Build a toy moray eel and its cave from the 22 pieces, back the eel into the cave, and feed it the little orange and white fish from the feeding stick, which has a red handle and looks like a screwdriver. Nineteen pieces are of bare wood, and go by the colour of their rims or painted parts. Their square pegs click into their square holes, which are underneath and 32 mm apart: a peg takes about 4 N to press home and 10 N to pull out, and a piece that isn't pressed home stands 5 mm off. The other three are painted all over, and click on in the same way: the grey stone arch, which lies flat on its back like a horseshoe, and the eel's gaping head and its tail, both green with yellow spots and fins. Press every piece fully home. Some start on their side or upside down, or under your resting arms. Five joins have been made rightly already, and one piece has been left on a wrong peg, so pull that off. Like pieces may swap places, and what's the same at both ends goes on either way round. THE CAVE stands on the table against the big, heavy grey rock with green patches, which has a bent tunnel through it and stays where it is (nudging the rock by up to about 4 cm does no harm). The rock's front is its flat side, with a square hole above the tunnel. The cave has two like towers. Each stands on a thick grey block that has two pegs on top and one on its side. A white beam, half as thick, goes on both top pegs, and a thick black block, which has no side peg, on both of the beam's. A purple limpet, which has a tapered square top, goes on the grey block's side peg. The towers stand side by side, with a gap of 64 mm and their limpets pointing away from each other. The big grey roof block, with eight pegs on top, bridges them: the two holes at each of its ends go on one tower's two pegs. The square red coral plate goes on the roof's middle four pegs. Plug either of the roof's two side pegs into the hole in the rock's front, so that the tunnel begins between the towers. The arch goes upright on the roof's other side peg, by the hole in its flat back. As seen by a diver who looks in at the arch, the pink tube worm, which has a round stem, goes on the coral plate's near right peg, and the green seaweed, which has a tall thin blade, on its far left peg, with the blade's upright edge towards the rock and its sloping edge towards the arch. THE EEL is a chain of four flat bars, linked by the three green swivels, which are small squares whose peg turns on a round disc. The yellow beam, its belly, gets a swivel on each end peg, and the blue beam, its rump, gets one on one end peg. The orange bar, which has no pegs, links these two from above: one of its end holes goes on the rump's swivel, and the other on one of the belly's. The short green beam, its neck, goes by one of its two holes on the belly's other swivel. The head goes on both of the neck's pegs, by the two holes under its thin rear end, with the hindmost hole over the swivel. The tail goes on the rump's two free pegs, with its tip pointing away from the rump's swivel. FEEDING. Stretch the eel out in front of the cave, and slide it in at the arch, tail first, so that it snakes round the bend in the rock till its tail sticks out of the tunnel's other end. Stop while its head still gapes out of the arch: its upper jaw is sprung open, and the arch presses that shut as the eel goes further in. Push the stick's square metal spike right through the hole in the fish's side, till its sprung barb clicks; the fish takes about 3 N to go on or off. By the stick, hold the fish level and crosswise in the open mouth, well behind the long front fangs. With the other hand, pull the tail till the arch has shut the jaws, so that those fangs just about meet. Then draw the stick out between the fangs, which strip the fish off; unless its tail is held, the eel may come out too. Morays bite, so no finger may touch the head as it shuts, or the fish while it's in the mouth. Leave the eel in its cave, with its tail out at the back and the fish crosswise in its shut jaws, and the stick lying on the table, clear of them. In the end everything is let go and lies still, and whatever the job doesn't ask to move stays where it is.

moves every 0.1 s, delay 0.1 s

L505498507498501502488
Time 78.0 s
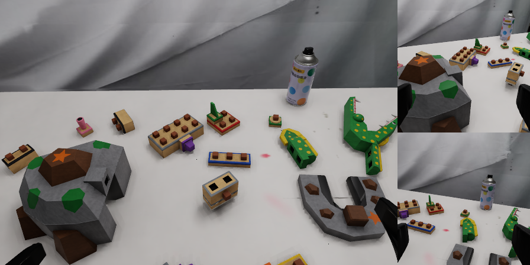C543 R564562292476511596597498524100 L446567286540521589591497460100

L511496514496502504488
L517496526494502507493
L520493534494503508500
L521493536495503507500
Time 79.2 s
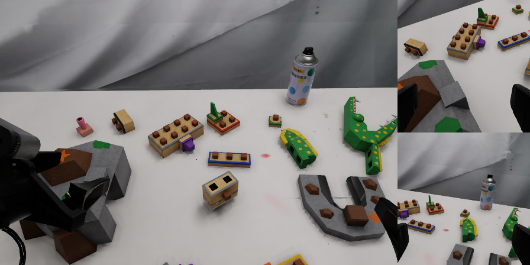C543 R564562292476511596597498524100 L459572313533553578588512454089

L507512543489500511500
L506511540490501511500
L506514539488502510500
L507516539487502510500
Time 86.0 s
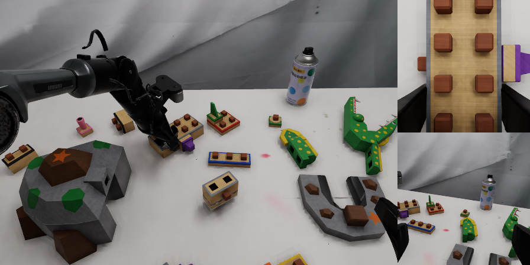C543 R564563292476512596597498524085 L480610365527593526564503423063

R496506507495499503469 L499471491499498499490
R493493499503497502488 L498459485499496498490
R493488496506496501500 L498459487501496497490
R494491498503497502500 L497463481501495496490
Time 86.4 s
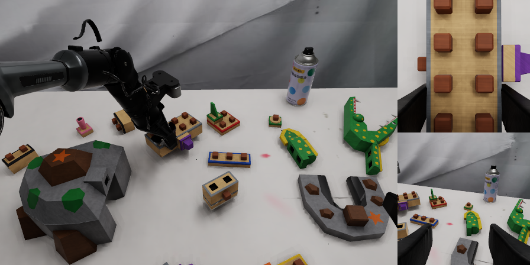C543 R562563293474515595596502526053 L479601361527593524566500425063

R495496502500498502500 L496468473500493495490
R495498504499498503500 L496470468499492494490
R496499506498499503500 L498469468500491493490
R498500507497501502500 L499468469501491492490
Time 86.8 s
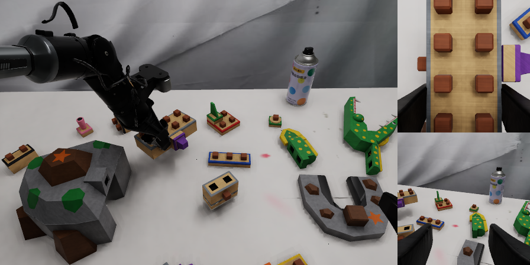C543 R561564293471516594596504529053 L477595351528593522571496429063

R500501507496501502500 L499469468501491492490
R500498505498501502500 L501477481502493494490
R501498505498502502500 L501478480501493494490
R502500506497503502500 L500477475501493493490
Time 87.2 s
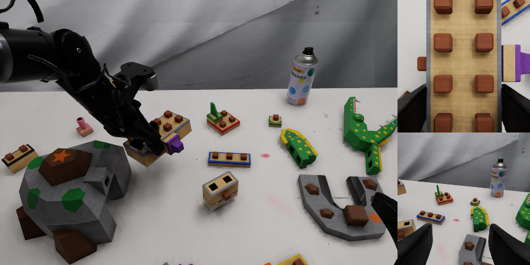C543 R560566295471521594596506528053 L476587340531592524577490436063

R503502508496503502500 L498475468500492492490
R503499506498503502500 L501479479501494494490
R504501506497503502500 L501480479501494494490
R505504506495504501500 L500479474501493493490
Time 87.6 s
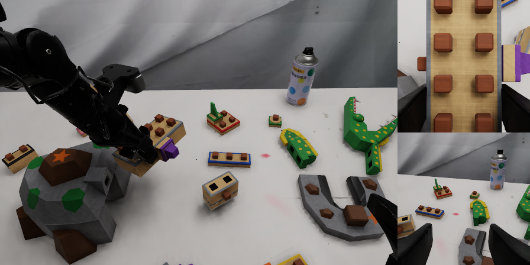C543 R560569296472525593596508526053 L474583330534591524580485442063

R505508506493504501500 L498478466500492492490
R504503505495504501500 L500482478501494493490
R502500505497502501500 L500483478500494493490
R500498505498502502500 L500482473500494493490
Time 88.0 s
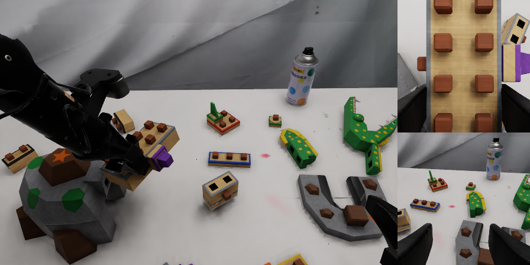C543 R562572297475531592597510523053 L473578320538589525583480447063

R499498505498502502500 L498480466499493492490
R499496505 L500484476500495493490
R499495505500501502500 L500485474499495493490
R499495505499501502500 L500486469499495492490
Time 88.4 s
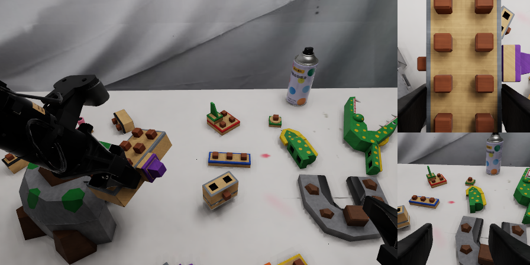C543 R562573297476535591597512522053 L472574310542587526584474453063

R498496506 L499485463498495491490
R498498506497501502500 L499486461497495491490
R497500506496501503500 L499487461497495490490
R498502505495502503500 L500490469498496492490
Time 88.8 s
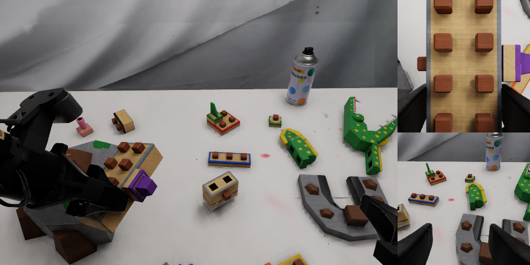C543 R561575298476538589597514520053 L470571296548584527585465460063

R498505505494502503500 L500493477499497494490
R495512506488502504500 L501495489500498496490
R492518508482502505500 L502495496
R488520508479503506500 L503494500
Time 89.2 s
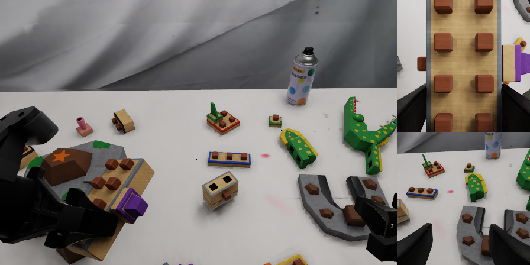C543 R560579300476548584597519516053 L470571290550582527584461463063

R486520506478503507500 L503494502
R485519503478503507500 L503494502
R485519500477503506500 L503494502
R483518497477502505500 L503494502
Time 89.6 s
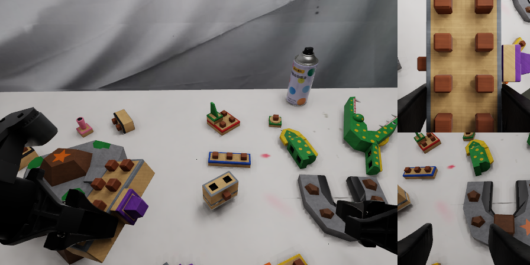C543 R556586301474567570595531506053 L470570290551582527584460463063

R482516496477502505500 L502495502
R477512494477500507500 L502495502
R472509492477498508500 L501496502
R465503490478496511500 L501497501
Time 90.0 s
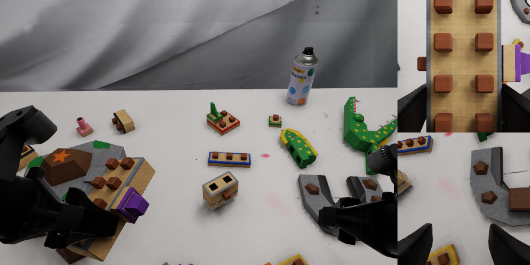C543 R550590299470581551593537496053 L470569290551581528584460463063

R462499489479494512500
R459494489481493514500
R456489489482492515500
R455484490484491516500
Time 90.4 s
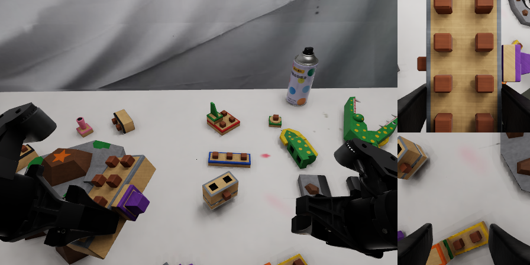C543 R538590296456585529587548490053 L470569290551581528584460463063

R455480491486491516500
R466483494490493513500
R467481495492493513500
R464478496492492514500
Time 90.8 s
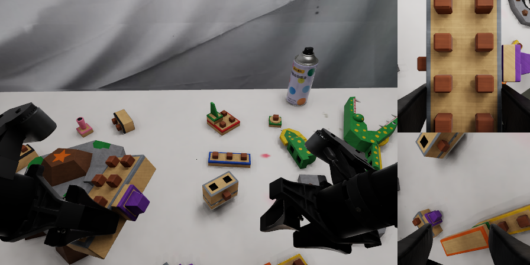C543 R527585294443581516580559489053 L470569290551581528584460463063

R467479496493492513500
R467475496493491514500
R466471497494491515500
R468472497495492515500
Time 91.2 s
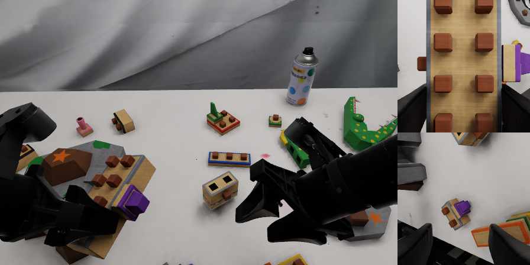C543 R518579294432573506572569489053 L470569290551581528584460463063

R468469498496492516500
R467467499496492517500
R469467499497492516500
R470465500498491517500
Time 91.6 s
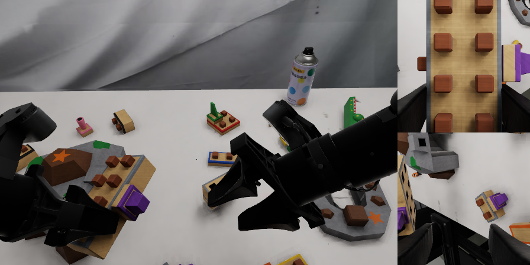C543 R508570294421561498560579489053 L470569290551581528584460463063

R473465501499492516500
R475466501499492515500
R481474500499494512500
R481484498500495508500
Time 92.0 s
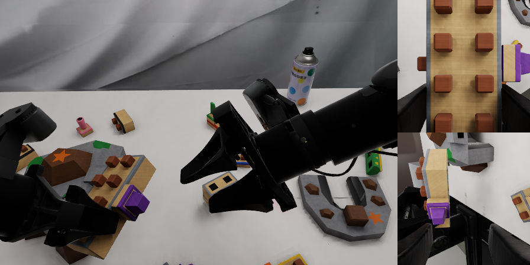C543 R500561296412548492548587491053 L470569290551581528584460463063

R481492497500496506500
R481495497501497505500
R483496500501498504500
R486496501501499504500
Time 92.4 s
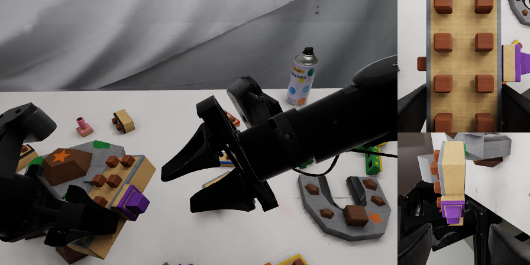C543 R495559294410543489544589491053 L470569290551581528584460463063

R490496502501499503500
R491497501
R490498501
R489499501
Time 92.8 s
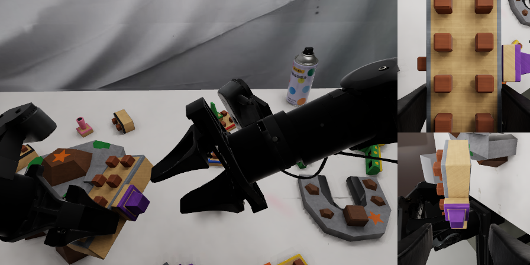C543 R492559294410542488543590491053 L470569290551581528584460463063

R489499501
R492498501
R495497502
R496496502
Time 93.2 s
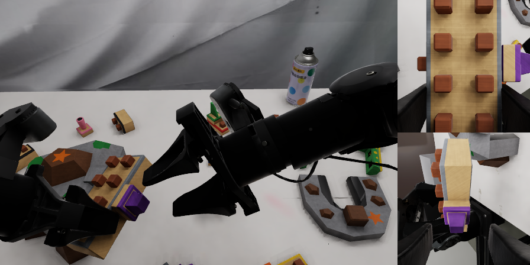C543 R491560294410542488543590491053 L470569290551581528584460463063

R497496502
R497495501
R497496501
R497496501
R498498500
hold
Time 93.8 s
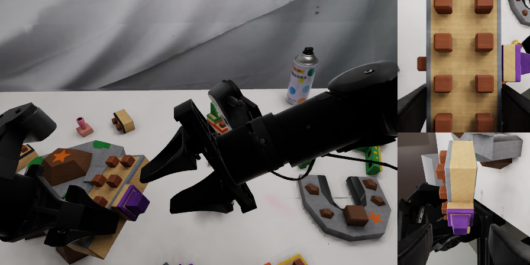C543 R490559295409541488542591492053 L470569290551581528584460463063

hold
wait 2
R493503498
R487506496
R488506497
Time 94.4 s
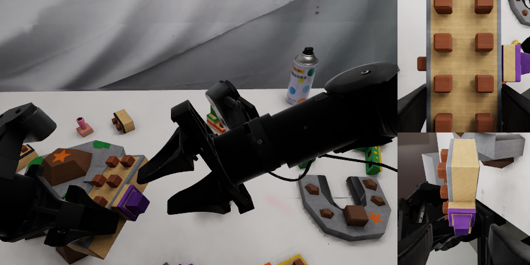C543 R488560293409540487541591492053 L470569290551581528584460463063

R489505500
R490505501
R490505501
R491504501
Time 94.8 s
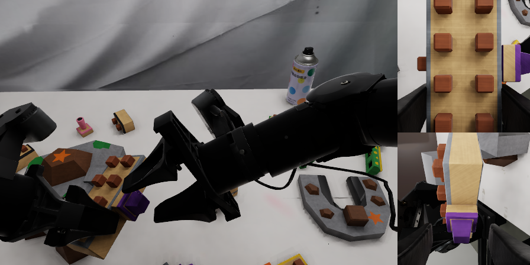C543 R484562292409540487541591492053 L470569290551581528584460463063

R494503501
R495502501
R494503501
R493504501
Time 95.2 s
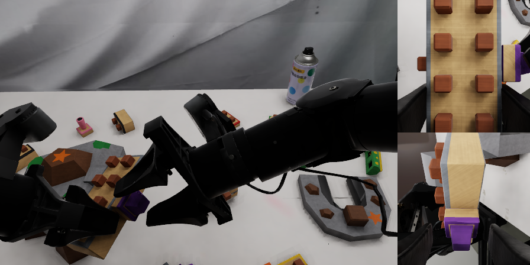C543 R482563292409540487541591492053 L470569290551581528584460463063

R495503501
R497501502500501500491
R499500502500501500491
R500500502
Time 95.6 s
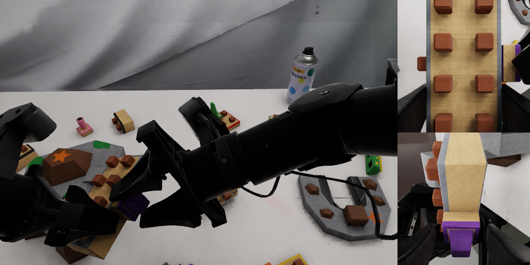C543 R481563292409540487541591492047 L470569290551581528584460463063

hold
hold
hold
R500500501500500500492
R500500501500500500492
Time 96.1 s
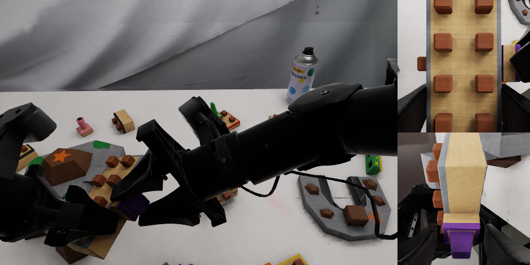C543 R481563292409540488541591492043 L470569290551581528584460463063

hold
hold
hold
hold
R500500500500500500482
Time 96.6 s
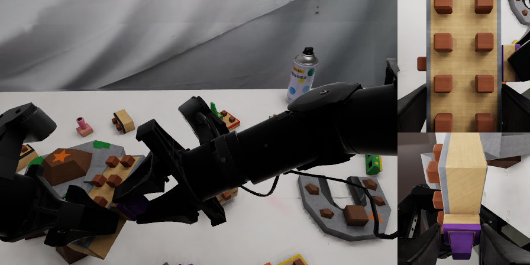C543 R480563292409540488541591492037 L470569290551581528584460463063

R500500500500500500482
R500500500500500500489
R500500500500500500489
R500500500500500500489
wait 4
R502497497500499501490 L496504503500499501490
R503494495500498502490 L493507505500498503490
R503492493500497502490 L490509507500498503490
R503489490500496502490 L489510508500497504490
R504488488500496503490 L487512508500497505490
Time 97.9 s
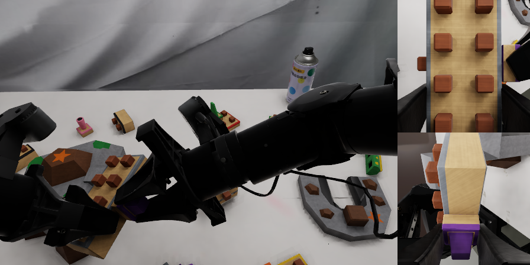C543 R480563292409540488541591492031 L470569290551581528584460463063

R505487487500496503490 L486513509499496505490
R505486486500495503490 L485514510499496505490
R505485485500495504490 L484514510499495505490
R505485485500495504490 L484514510499495505490
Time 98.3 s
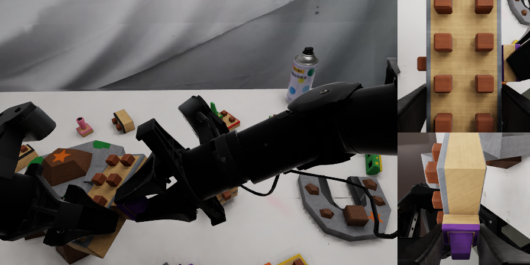C543 R480563292409540488541591492031 L470569291552581528583460461063

R505486485500495503490 L484513509499494505490
R507488487500496503490 L485511508499495504490
R509490489500497502490 L486510507499496503490
R509491489 L486510507499497502490
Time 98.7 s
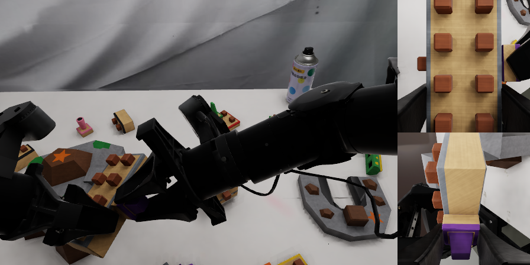C543 R481563292409540488541591492031 L470569291552580528583460461063

R510494491499498501490 L486510506499497502490
R512497493499499499490 L487510506499498502490
R512499494 L487510505499498502490
R512499494 L487511505499497503490
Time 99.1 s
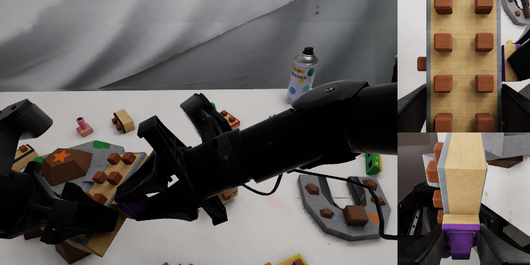C543 R481562292409540489541591491031 L471568291555579527581457460063

R511500494 L486512505499497504490
R511501494 L486513505498497505490
R510501494 L486513505498497505490
R510500494 L486513505498496505490
R510500494 L486513505499496505490
R510500494 L486513505499497505490
R510500494 L486513505499497505490
R510500494 L486513505499497505490
R510500494 L486513505499496505490
R510500494 L486513505499496505490
R510500494 L486513505499496505490
R510500494 L486513505499497505490
R509497492502497500490 L484515507499496506490
R507495489502495501490 L482518508498494508490
R507493488502495502490 L480520509498493509490
R506490487502494503490 L479521510499492510490
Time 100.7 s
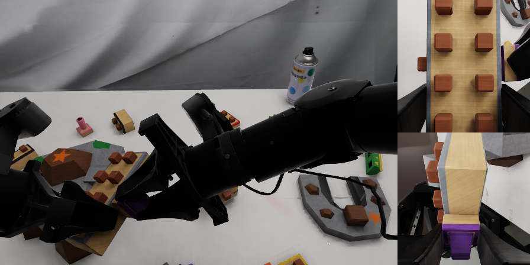C543 R481562292409539489541591490031 L471567291556578527580456460063

R505489486503493503490 L478521511499492510490
R505487485503493504490 L477521512499492510490
R502486485502493504490 L481520509499494508490
R501491489502495502490 L490513505498496504490
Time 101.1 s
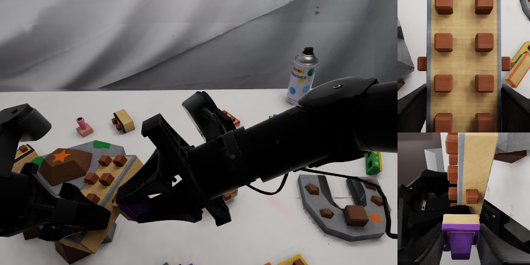C543 R482559290409537485539592494031 L466572293547583530586464465063

R501494493501497501490 L493510504499497503490
R502495494 L495508503499497502490
R504498498501499500490 L497505501499498500490
R505500500501501499490 L498503499499500499490
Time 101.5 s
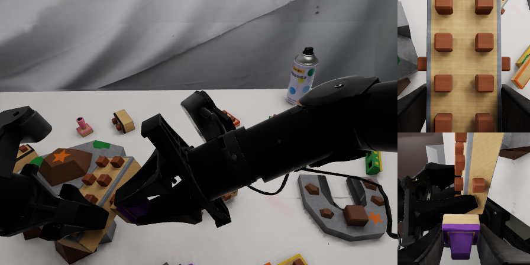C543 R482559289409537484538592494031 L465573294545584530587465466063

R506502500 L499502498499501498490
R506502501501501499490 L500502498
R507504502501502498490 L501501496498501498490
R507506502500503497490 L501501495498502497490
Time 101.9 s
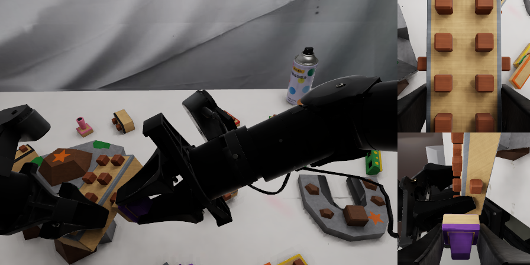C543 R483559290409537485539592494031 L465572294547583530586464465063

R508508503500503497490 L501499495499502497490
R507506503500503497490 L501500496499502498490
R506504501 L500501497
R505503500 L499502498
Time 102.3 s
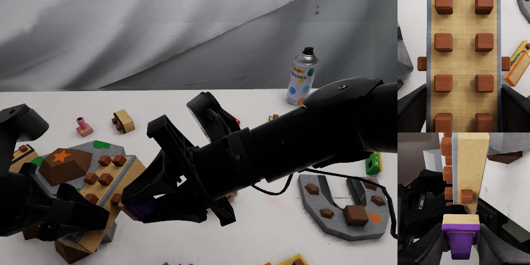C543 R483561291409539487540591493031 L466571293550582528584462463063

R505502499 L498502499
R505501498 L498502499
R505501498 L498502500
R503501499 L499502499
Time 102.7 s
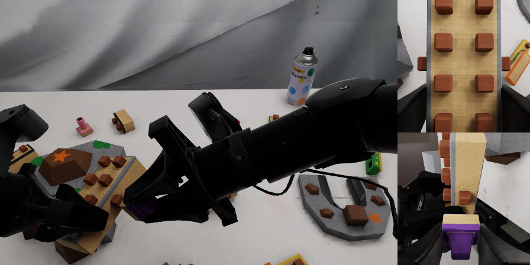C543 R484561291409540487541591493031 L466571293550582528584461463063

L499502499
L499502499
L500502499
L500502499
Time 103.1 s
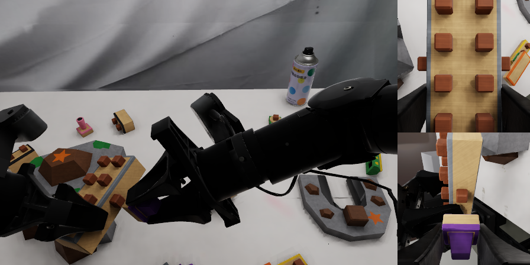C543 R485561291409540488541591493031 L466571293550582528584461463063

hold
hold
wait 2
R508500505500503500490 L503493502
R517499511500506500490 L505485505500502500490
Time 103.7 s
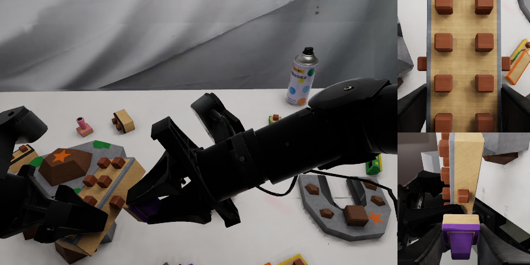C543 R485561291409540488541591492031 L466571292550582528584461463063

R528498517500510500490 L506479513498500503490
R534497519501513500490 L506477520496498506490
R536497519501513500490 L505479523494496507490
R538496518501514500490 L503486525493494509490
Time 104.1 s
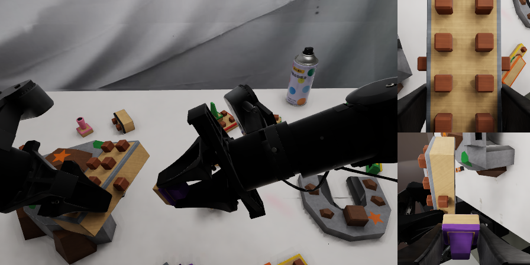C543 R494561296409541499540591488031 L468565297548584526585462465063

R539495518501515501490 L502492526493492510490
R540495516501515501490 L501496526493491510490
R526497510501510501490 L500497518496493507490
R526495508502510501490 L500500519497492508490
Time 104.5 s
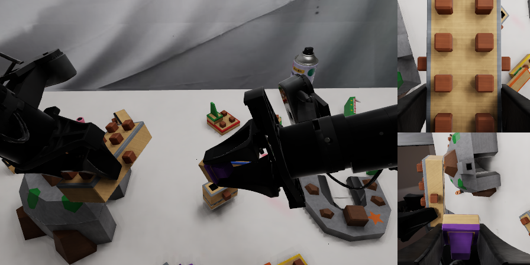C543 R507559303410540516538591483031 L469563305538590522591468475063

R531494508503512501490 L500503523498491509490
R535493509503514501490 L501504527497489509490
R537491508504515501490 L502508533498486511490
R539490507505516501490 L503512538499484512490
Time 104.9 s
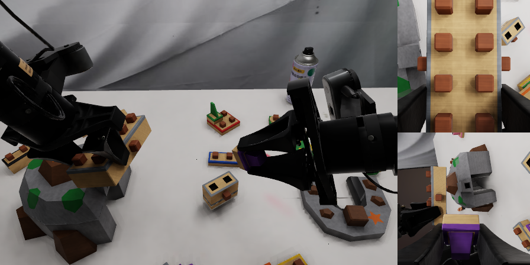C543 R518557306413539531534592480031 L469565312528594521596475485063

R527493504504511501490 L502509529501488509490
R517495502503507501490 L503512529502489509490
R511496500502504501490 L506515533504488509490
R509496500502503501490 L508514533505488508490
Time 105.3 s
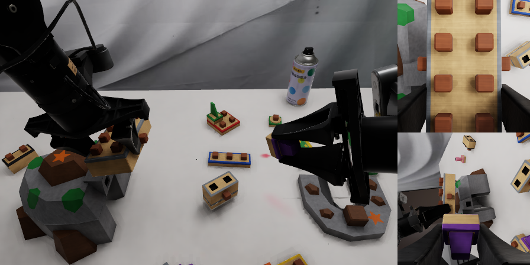C543 R528555308418537544531593480031 L470570320514597521599486499063

R504497499 L509517534506488507490
R500498498 L512518536507489506490
R498498498 L513520537508489506490
R498498498 L515522536509490505490
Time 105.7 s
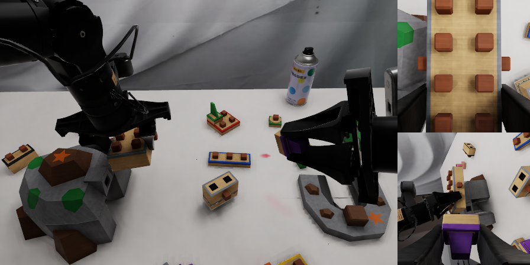C543 R530555308420537547531593480031 L473578330502597524599495512063

R498498498 L517524535509491505490
R498498498 L518524534509492504490
R498498499 L519525531509494503490
R498498499 L518524528509495502490
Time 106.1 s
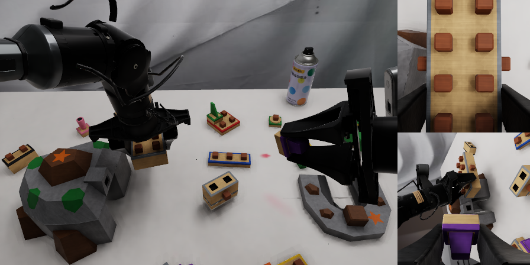C543 R529554308419536546530593481031 L478590340492595529597501523063

R499499500 L517522525508496502490
L513514520507497501490
L511511515506499501490
L509509513506500500490
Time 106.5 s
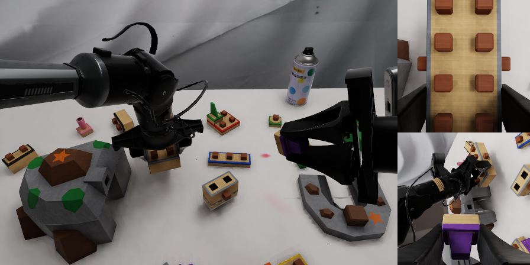C543 R529554308419536546530593481031 L481598344489594532596502526063

L508508511505501500490
L508507510505501500490
L507505509504501500490
L506503508504500500490
